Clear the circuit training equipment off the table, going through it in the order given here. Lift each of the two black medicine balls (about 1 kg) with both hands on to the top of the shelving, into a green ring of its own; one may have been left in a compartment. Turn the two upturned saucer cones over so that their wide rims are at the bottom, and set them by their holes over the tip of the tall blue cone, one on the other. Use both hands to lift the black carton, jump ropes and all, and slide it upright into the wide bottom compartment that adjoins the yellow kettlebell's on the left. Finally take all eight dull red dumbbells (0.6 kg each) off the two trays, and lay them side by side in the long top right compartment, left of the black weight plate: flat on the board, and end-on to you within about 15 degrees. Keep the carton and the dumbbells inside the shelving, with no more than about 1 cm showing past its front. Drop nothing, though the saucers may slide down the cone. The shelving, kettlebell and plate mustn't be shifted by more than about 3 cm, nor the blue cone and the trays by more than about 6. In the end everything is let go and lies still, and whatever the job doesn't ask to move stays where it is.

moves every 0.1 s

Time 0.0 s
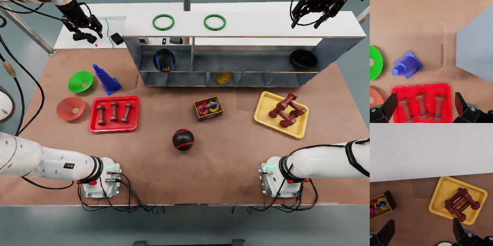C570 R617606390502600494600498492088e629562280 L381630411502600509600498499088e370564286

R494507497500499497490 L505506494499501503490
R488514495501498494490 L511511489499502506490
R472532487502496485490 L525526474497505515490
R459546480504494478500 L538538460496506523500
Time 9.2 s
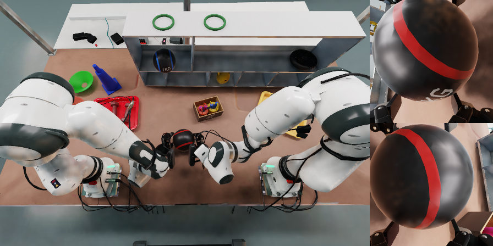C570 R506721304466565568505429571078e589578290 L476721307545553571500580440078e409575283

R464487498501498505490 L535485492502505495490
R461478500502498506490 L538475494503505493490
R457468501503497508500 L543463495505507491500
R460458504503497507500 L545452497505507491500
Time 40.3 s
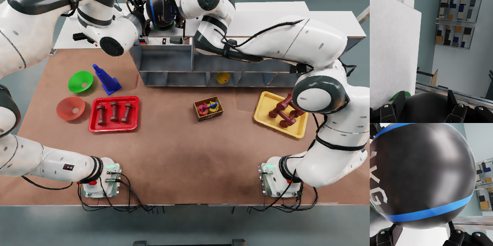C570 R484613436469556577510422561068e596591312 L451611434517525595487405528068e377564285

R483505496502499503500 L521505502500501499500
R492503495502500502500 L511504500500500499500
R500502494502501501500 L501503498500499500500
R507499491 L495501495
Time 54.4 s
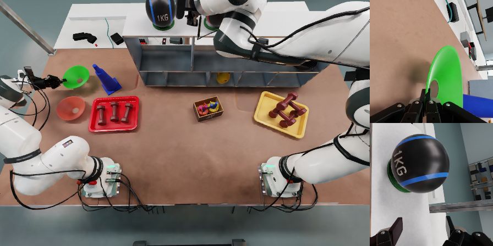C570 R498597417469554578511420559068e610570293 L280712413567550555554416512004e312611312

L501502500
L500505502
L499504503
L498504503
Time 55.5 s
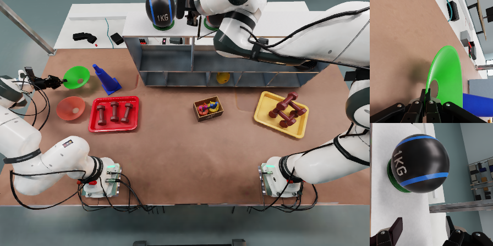C570 R498597417469554578511420559068e610570293 L280712413567550554553416512004e313611312

L497501502
L498501502
hold
hold
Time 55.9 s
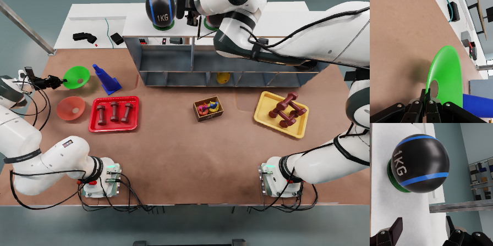C570 R498597417469554578511420560068e610570293 L280713413567551555554417512004e312612312

hold
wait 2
L503491501498499497497
L506483501497497494497
L514462504492493486497
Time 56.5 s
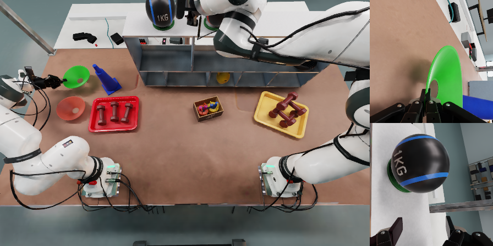C570 R498597417469554578511420560068e610570293 L280712414567550555551416515004e313611312

L521442505488490480497
L528424506486488475497
L532414505485486472497
L537413502483485469497
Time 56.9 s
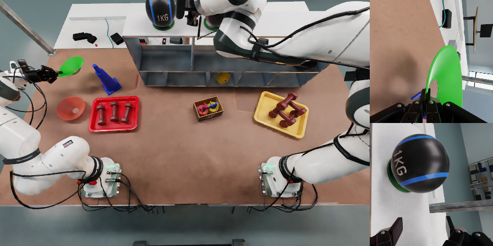C570 R498597417469554578511420560068e610570293 L285693418571543555528410533004e315605311

L541415498481484467497
L546420494478484462497
L550424493475483459497
L553429490474483456497
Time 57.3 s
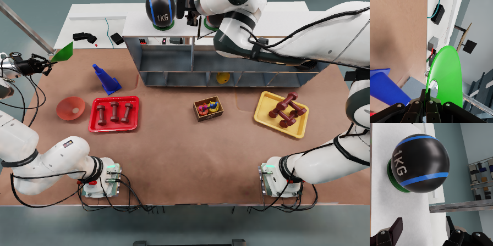C570 R498597417469554578511420560068e610570293 L295671419575530559489418556004e320594307

L555434489473484455497
L555440486472485454497
L555446483471487454497
L554453481471488454497
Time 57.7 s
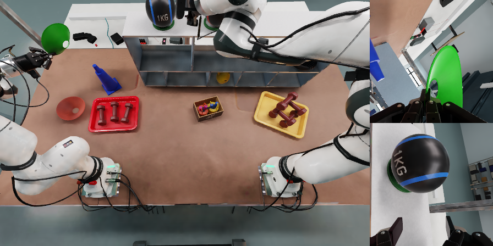C570 R498597417469554578511420560068e610570293 L308654419576513563449452572004e326585302

L554458479471489454497
L553466477471490454497
L553471476471491453497
L552479473471492453497
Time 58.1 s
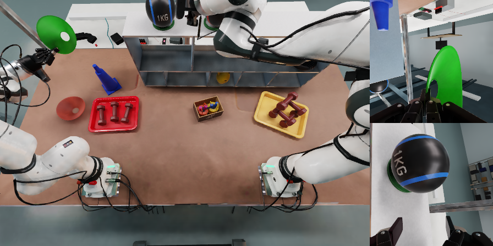C570 R498597417469554578511420560068e610570293 L320646416573499568432504573004e333577297

L551485472471493453497
L549494469471495453497
L548499467472496452497
L546507465472496452497
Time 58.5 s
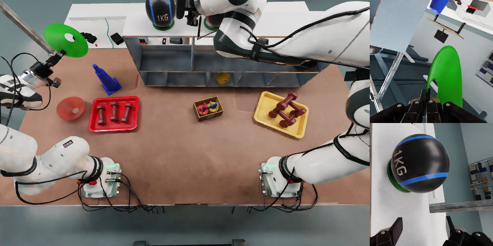C570 R498597417469554578511420560068e610570293 L332646410566487574444556561004e338573293

L545514463472496452497
L544522460472496453497
L542527458472496453497
L536531461476496460497
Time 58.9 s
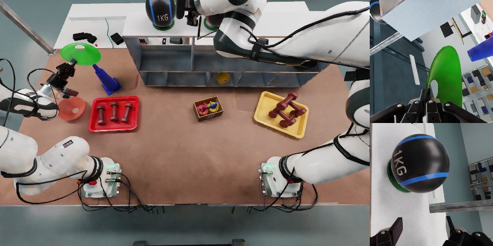C570 R498597417469554578511420560068e610570293 L342656402556480580478590537004e341571291

L530533466480497467497
L521533475488498479497
L513533484493498487497
L507528492498498492497
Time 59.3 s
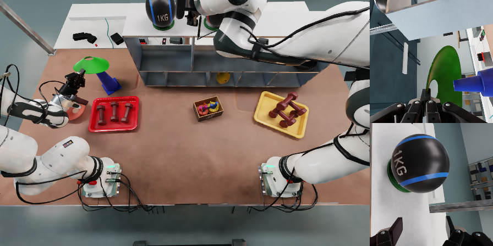C570 R498597417469554578511420560068e610570293 L348666395551482584496597523004e339572293

L504523495500498495497
L503513497501498497497
L501505498
L501499498
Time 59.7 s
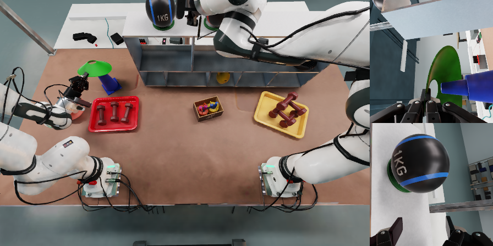C570 R498597417469554578511420560068e610570293 L348672395550482584500598521004e336575296

L502496497
L502496496
L503497495
L503497495
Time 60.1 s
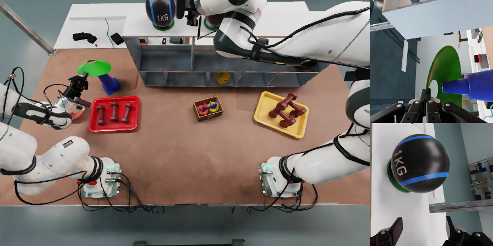C570 R498597417469554578511420560068e610570293 L348671395550481584499597523004e336575296

L503498495
L503499496
L503500497
L502499498
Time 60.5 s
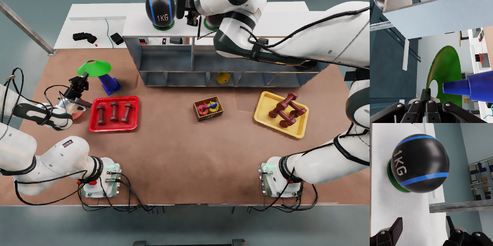C570 R498597417469554578511420560068e610570293 L349671394549480585499597523004e335575296

L501499500
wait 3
L500500500
L500502500
L502507500
L503512500
L503518500
